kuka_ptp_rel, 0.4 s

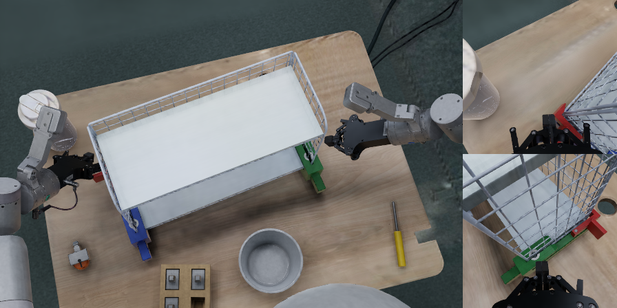R joints 30 59 -54 -80 39 10 46, 435 -217 122, 27 69 -67, 90 -44 -9, 0. L joints -24 37 22 -67 -20 37 -42, 531 270 101, 48 -47 -74, -55 -82 17, 0. Camera 110 77 1217, 30 -8 -95, -25 -97 0

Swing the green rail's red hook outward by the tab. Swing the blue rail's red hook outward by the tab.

R: PTP_REL {A1 2.09, A2 -2.54, A3 -0.03, A4 2.94, A5 -0.31, A6 2.78, A7 0.03}
